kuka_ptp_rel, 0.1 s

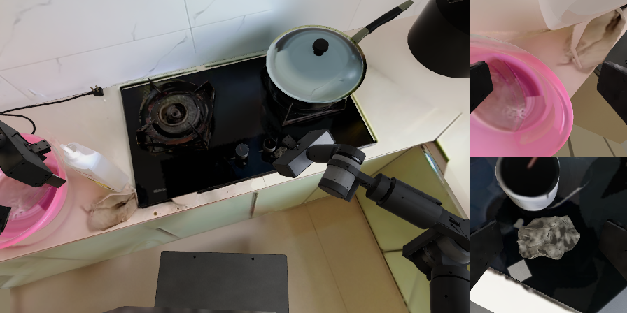R joints 151 -65 15 89 53 -63 -159, 499 -201 30, 37 34 -86, 67 -74 0, 78. L joints -137 -65 119 -114 -61 135 -14, 370 413 185, -2 -1 -100, -67 -74 3, 86. Camera 159 -76 832, 37 3 -93, 3 -100 -2

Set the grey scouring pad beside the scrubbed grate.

R: PTP_REL {A1 0.33, A2 -0.16, A3 -0.02, A4 -0.57, A5 0.85, A6 -0.12, A7 -0.35}
R: GRIP(37.7)
